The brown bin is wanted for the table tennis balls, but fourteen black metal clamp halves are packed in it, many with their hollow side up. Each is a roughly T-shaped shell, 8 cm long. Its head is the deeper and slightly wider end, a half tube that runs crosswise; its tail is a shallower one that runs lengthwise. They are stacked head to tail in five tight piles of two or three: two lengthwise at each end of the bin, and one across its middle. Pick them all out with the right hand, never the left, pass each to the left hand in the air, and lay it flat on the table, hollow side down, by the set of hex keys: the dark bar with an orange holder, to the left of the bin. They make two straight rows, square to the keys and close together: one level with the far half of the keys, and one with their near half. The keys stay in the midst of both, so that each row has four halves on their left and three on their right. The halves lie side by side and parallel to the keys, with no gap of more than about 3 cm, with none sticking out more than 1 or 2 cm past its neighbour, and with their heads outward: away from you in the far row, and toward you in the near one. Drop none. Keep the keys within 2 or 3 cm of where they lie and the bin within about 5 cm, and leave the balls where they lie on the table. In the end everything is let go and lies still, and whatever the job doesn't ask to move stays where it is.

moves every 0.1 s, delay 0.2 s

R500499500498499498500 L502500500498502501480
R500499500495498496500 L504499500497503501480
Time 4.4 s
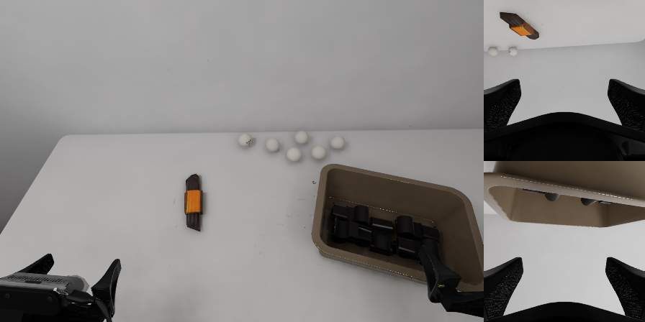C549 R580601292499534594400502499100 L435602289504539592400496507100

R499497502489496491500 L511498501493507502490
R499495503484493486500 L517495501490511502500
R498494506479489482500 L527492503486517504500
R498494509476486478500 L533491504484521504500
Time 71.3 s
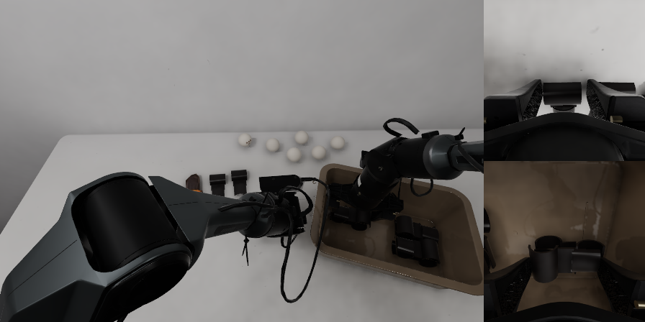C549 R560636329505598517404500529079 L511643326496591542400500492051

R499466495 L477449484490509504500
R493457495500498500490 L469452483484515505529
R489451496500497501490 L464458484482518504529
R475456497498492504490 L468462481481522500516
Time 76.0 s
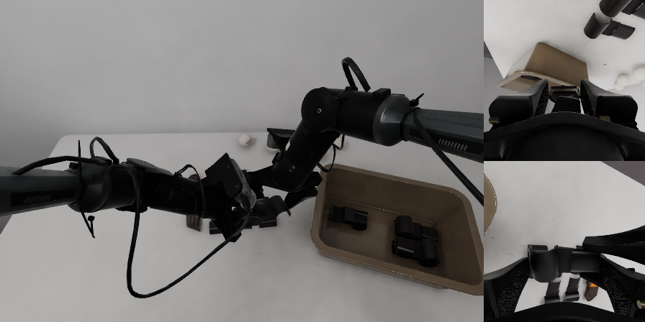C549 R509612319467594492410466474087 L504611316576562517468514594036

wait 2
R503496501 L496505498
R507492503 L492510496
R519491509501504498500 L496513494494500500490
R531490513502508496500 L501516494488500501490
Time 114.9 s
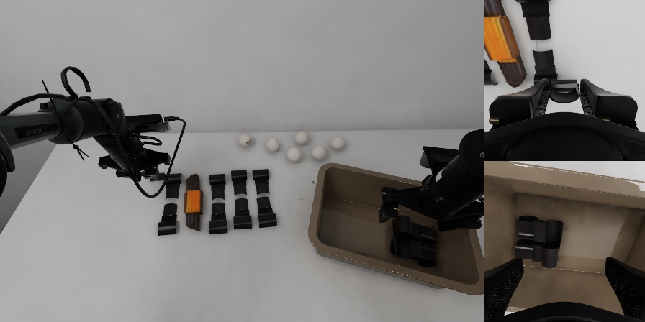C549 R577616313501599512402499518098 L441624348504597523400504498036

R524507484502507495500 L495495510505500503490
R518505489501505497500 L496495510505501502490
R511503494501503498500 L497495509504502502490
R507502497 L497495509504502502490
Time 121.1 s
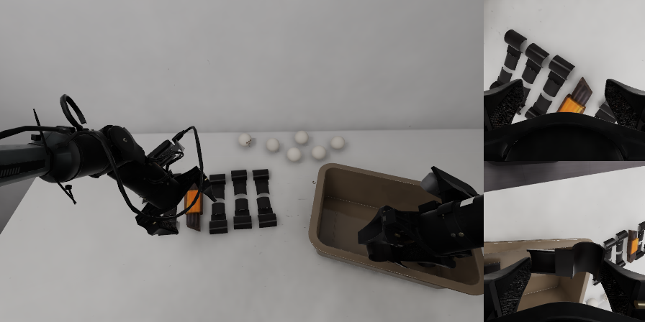C549 R552604296453586519414451512079 L475618319543590507426540446093

R456453495522493530490 L558435474487490468500
R465449498525496529490 L553430473487492468500
R472446500526499528490 L549427473487494468500
R481449502525501525490 L544422472487496468500
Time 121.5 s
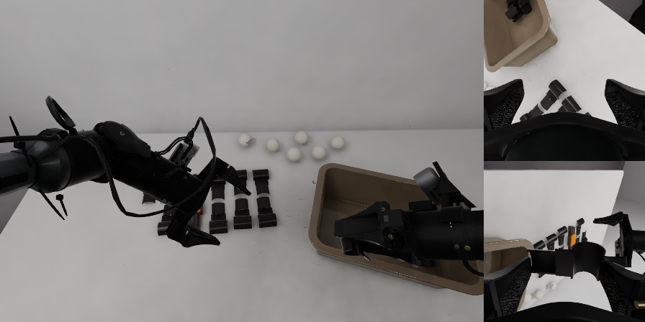C549 R536590294426560530435424491079 L495602308570572500449549429093

R489452503524503522490 L540420471487497468500
R494464502518503516490 L532424473489499471500
R498474501513503511490 L525430476490500474500
R499486499508502506490 L522444483494500479500
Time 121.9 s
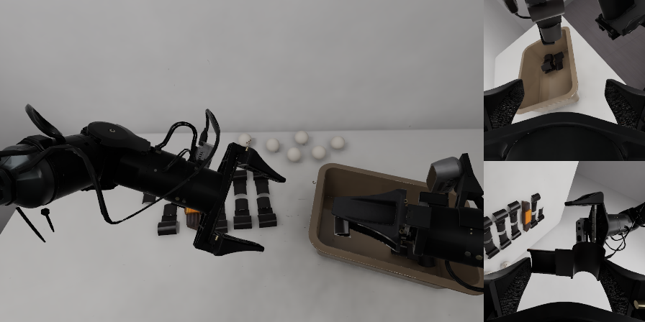C549 R530576295415531542455415472079 L508584299587548493467549419093

R499493498504500503490 L523455487496500483500
R499497497 L526470492499499489500
R499498497 L529481496501499493500
R499498497 L527488501502498496500
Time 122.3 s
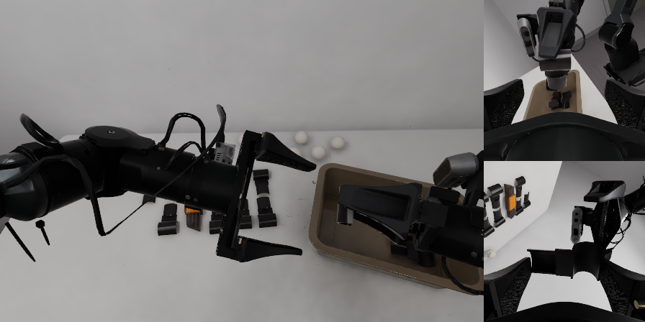C549 R530570296414519547462415465079 L517568290596525488477544413093

R499498497 L524491504503497497500
R499499498 L515490506504497497500
L508488508504497497500
L504487508505498497500
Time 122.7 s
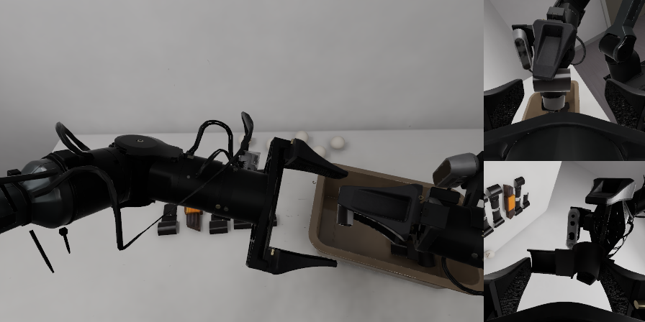C549 R530570295414519547462415464079 L525567288596523486478542412093

L503487508505498497500
L503487507504498497500
L502487507504498497500
L501489506504498497500
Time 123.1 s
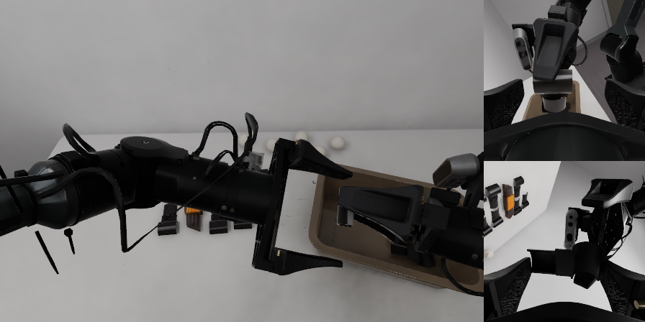C549 R529570295414518547462415464079 L526567288597523487478542412093

L501493504503499498500
L500495502
L499497501
hold
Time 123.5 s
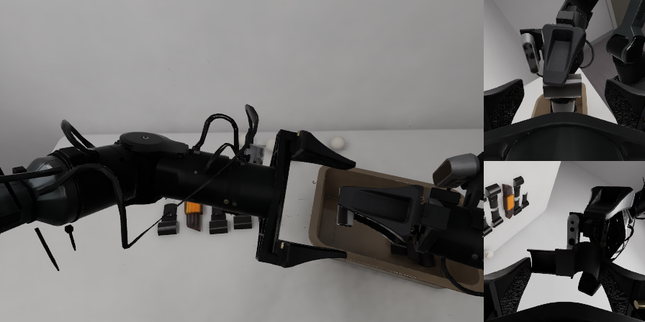C549 R529570295414518547462415464079 L527565289597521489480546413093

hold
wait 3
L500499499500500500460
L500499499500500500460
L500500500499500500460
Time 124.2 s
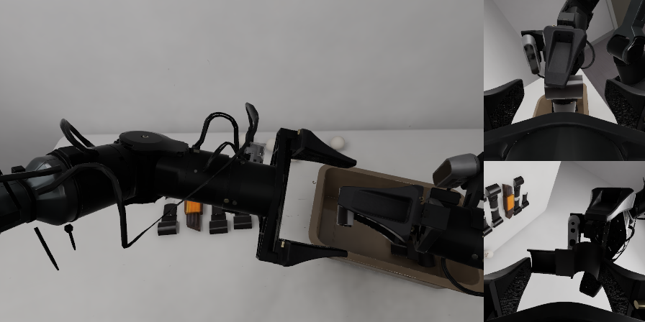C549 R529570295414518547462415464079 L527565289597520489481547414086

L500500500499500500476
L500500500499500500489
L500500500499500500493
L500500500499500500493
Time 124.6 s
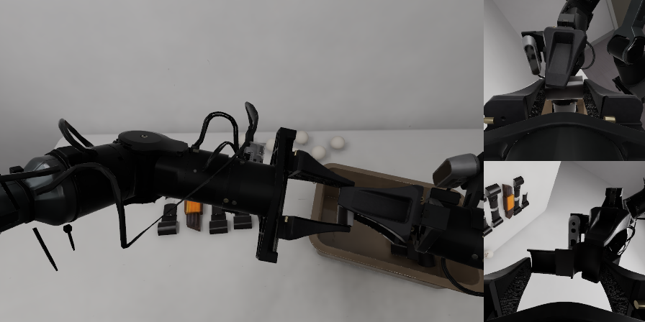C549 R529570295414518547462415464079 L527564289597520489481547414042

L500500500499500500493
R500500500500500500521
R500500500500500500521
R500500500500500499513
hold
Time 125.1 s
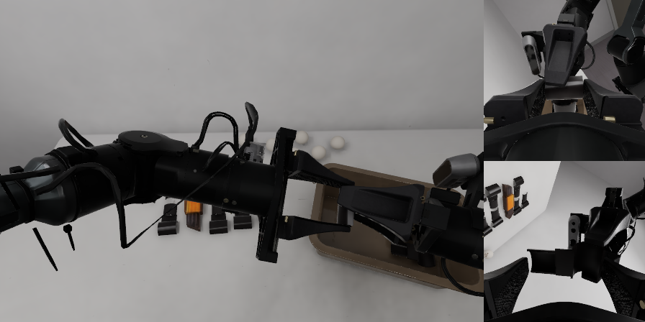C549 R529570295414518547463415464086 L527564289597520489481547414042

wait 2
R504500500500501499500 L494502503
R507499500 L489503506
R514502497498502498500 L480520511504500507490
R519506495496501497500 L475537514508501514490
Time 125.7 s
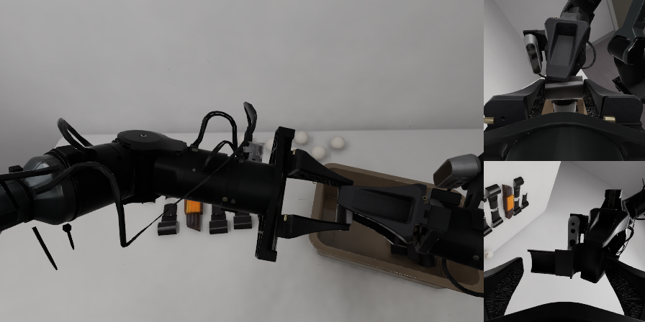C549 R530570295414518547462415464099 L526564290597520490481546413042

R516524493486499491500 L469556517513501522490
R511540491478497486500 L465568519515502527490
R511551491473498482500 L459574522516503530490
R515555493472500480500 L455574524517503531490
